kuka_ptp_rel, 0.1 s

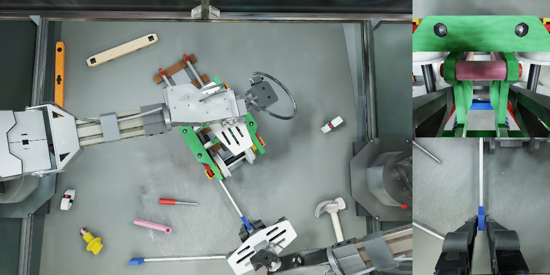R joints 26 12 22 -18 56 -84, -114 -105 51, 22 12 -97, 52 -85 1, 9. L joints 14 35 -28 -1 82 -20, 111 -32 102, 0 0 -100, -85 -53 0, 53. Camera -4 0 845, 13 -1 -99, 1 -100 1

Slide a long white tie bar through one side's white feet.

R: PTP_REL {A1 -0.33, A2 -0.01, A3 -0.04, A4 0.00, A5 -0.06, A6 -0.33}
R: GRIP(0.0)
L: PTP_REL {A1 0.13, A2 0.01, A3 0.06, A4 0.08, A5 0.07, A6 -0.02}
L: GRIP(46.0)
